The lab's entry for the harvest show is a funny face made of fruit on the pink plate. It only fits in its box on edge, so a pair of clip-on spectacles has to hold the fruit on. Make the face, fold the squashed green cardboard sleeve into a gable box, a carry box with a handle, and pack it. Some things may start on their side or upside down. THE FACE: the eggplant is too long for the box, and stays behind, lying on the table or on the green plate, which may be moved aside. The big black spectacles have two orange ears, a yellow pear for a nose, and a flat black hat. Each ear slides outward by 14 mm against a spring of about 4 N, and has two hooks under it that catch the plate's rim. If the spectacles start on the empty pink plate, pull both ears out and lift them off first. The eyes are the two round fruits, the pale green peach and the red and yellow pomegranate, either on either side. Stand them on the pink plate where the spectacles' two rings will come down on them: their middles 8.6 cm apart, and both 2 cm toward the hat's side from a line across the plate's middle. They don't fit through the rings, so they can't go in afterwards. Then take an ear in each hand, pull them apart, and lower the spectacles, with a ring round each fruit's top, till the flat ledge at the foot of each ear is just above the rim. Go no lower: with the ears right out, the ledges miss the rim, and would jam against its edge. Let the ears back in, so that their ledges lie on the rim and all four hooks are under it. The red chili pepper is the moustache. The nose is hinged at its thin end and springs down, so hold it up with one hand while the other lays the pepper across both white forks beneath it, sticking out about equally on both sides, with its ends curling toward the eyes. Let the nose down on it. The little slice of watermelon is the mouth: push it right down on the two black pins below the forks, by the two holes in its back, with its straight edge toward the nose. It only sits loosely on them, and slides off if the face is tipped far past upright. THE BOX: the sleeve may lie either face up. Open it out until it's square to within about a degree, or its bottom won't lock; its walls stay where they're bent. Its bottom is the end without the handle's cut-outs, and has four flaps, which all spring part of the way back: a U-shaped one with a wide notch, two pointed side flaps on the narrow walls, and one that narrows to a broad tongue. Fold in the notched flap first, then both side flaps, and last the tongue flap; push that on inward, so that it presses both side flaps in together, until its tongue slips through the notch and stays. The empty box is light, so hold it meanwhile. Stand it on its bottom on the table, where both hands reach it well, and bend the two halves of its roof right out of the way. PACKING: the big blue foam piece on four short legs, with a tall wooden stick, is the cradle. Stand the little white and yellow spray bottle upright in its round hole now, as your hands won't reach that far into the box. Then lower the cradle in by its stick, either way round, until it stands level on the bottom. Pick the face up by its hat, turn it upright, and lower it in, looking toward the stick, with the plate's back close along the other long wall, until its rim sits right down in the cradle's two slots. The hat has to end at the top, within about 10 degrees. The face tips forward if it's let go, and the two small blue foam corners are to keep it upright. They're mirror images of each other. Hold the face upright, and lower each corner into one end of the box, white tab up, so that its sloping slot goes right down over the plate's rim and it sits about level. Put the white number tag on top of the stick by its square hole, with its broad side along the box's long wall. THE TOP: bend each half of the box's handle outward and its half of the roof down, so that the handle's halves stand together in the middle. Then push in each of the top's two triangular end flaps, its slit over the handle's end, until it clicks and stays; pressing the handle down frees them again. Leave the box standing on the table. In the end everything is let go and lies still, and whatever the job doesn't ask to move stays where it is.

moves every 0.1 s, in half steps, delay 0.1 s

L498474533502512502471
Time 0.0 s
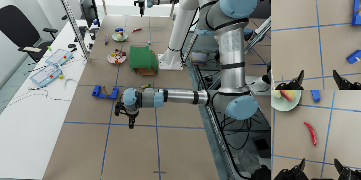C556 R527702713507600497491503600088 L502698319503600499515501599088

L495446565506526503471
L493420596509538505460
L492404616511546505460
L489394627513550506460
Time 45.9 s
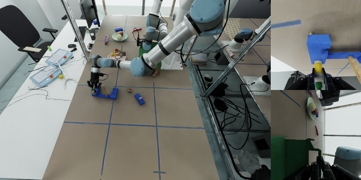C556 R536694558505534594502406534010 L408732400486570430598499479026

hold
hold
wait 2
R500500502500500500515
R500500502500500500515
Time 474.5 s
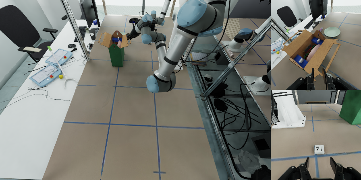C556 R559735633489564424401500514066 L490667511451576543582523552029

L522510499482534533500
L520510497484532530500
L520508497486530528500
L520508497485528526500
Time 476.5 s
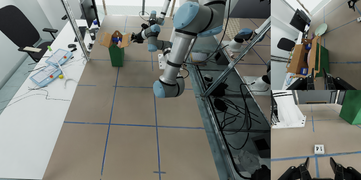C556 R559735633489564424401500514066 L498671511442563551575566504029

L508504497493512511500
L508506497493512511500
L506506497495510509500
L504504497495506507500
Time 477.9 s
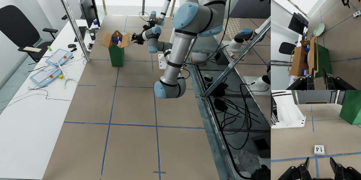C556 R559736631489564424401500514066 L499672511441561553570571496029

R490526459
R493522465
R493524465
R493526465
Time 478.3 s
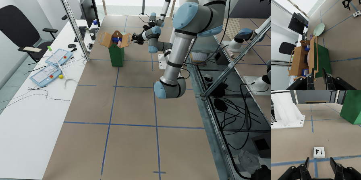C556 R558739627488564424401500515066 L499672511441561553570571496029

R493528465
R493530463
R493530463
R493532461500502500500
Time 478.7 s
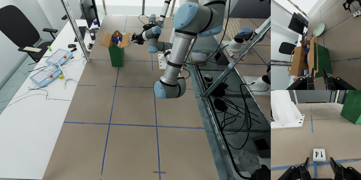C556 R557742622488564424401500515066 L499672511441561553570571496029

R495528466
R496524470
R496522474
R497518478
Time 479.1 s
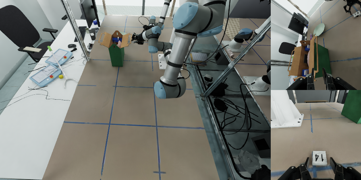C556 R556745618488564424401500516066 L499672511441561553570571496029

R498514482
R498510488500500500460
R499506492500500500460
R499504496500500500460
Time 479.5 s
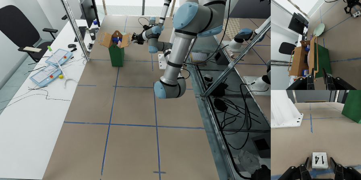C556 R556747616488564424401500516066 L499672511441561553570571496029

hold
R500502500500500500460
R500502500500500500460
R500502500500500500460
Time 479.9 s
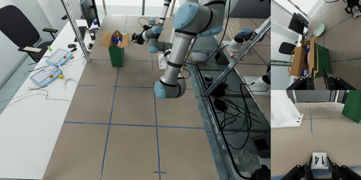C556 R556747616488564424401500516047 L499672511441561553570571496029

R500502500500500500460
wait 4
R500496500518500498490
R500490498533500493490
R500486498549500491490
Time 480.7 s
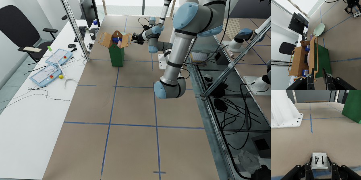C556 R556747615488565425401500516047 L499672511441561553570571496029

R500482498559500490490
R500480498563500489490
R499480496565500489490
R499480496565500489490
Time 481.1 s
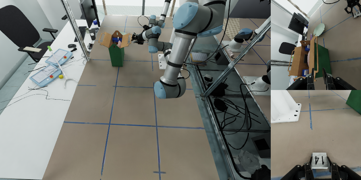C556 R556745614491583445401500516046 L499672511441561553570571496029

R499480496567500489490
R499482496567500489490
R497482496567500489490
R497484494567500489490
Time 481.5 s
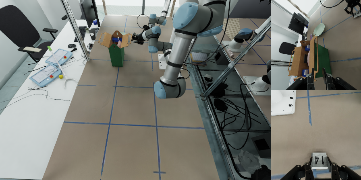C556 R556744613495595470401500516046 L499672511441561553570571496029

R497486492567500489490
R499486492567500489490
R499488492567500489490
R499490492565500489490
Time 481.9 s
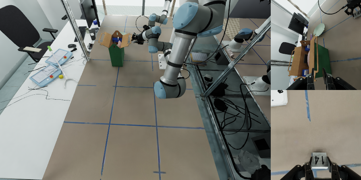C556 R555743613499600494401500516046 L499672511441561553570571496029

R501492490565500489490
R501494490565500489490
R500494488567500489490
R500498488567500489490
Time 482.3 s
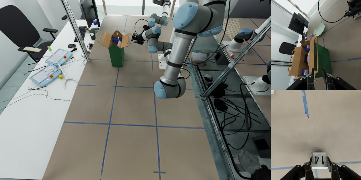C556 R555743611504598522401500516046 L499672511441561553570571496029

R499500490567500489490
R498502488567500489490
R498504488567500489490
R499504490552500493490
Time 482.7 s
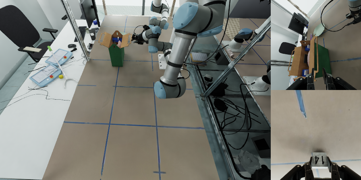C556 R555744610508587548401500516046 L499672511441561553570571496029

R501502494536500495490
R501500496520500497490
R502498498510500499490
R500498500504500499516
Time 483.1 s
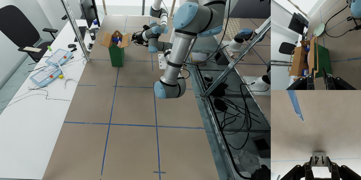C556 R555744609510578562401500516046 L499672511441561553570571496029

R500500500502500500516
R500500500502500500516
R500500502500500500516
R500500502500500500516
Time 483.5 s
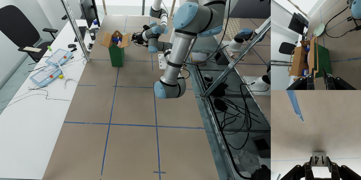C556 R555744609510577563401500516054 L499672511441561553570571496029

hold
hold
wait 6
R500492498486500502500
R500486498470500504500
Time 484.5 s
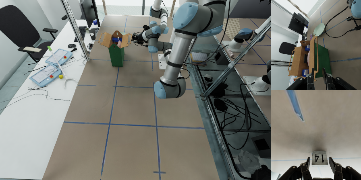C556 R555744609510577563401500516062 L499672511441561553570571496029

R500478498456500506500
R498474498449500509500
R498470498443500510500
R498468498441500510500
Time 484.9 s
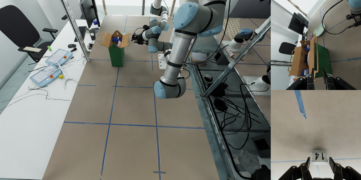C556 R555742609508586551401500516062 L499672511441561553570571496029

R498466498441500510500
R500464498441500510500
R499464496439500510500
R499464496439500510500
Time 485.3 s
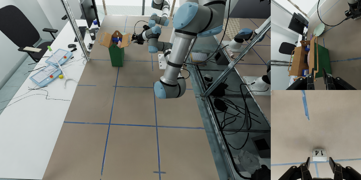C556 R555739609505596528401500516062 L499672511441561553570571496029

R499464496439500510500
R498462498439500510500
R498462498439500510500
R498462500439500508500
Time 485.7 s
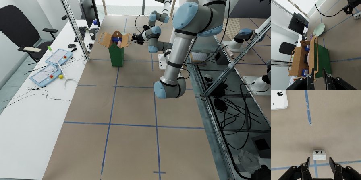C556 R555735608500600502401500516062 L499672511441561553570571496029

R500470500454500506500
R501480504470502504500
R501488504484502502500
R499496504492502501500
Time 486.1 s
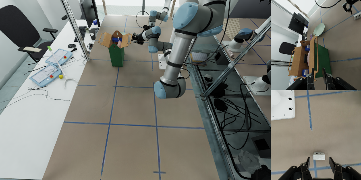C556 R555731608497598482401500516062 L499672511441561553570571496029

hold
hold
hold
hold
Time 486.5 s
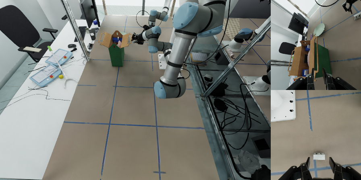C556 R555730608497598479401500516062 L499672511441561553570571496029

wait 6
R502510500
R502524500
R502534500
R502542498
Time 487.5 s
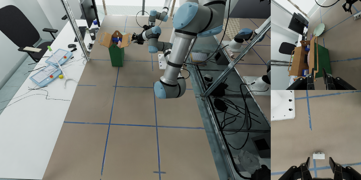C556 R554732609497598480401500517062 L499672511441561553570571496029

R502546498
R502548498
R502546500500502500500
R501544496
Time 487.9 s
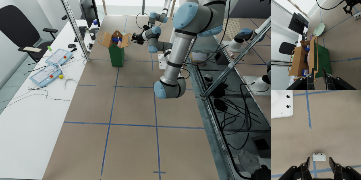C556 R555737609497598480401500517062 L499672511441561553570571496029

R499542494
R499534492
R499528492
R501518494498500500460
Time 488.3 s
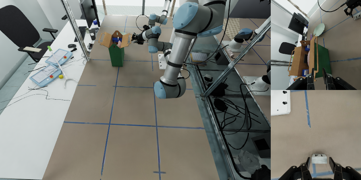C556 R554742609497598480402500517062 L499672511441561553570571496029

R501510494498500500460
R501506496498500500460
R501502496
R501502496500498500460
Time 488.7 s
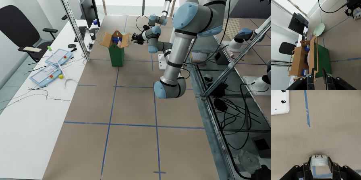C556 R554744608497598480402500518050 L499672511441561553570571496029

R501502496500498500460
R501502496500498500460
R502502498500500500460
hold
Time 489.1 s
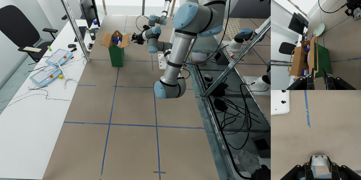C556 R554744608496598479402500518047 L499672511441561553570571496029

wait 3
R502466498
R502430498
R502396498
R500374498
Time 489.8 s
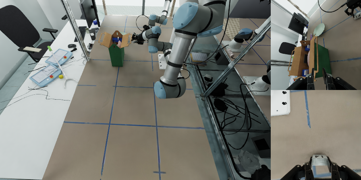C556 R555741608496598480402500518047 L499672511441561553570571496029

R500398500
R500426500
R500456500
R500478500
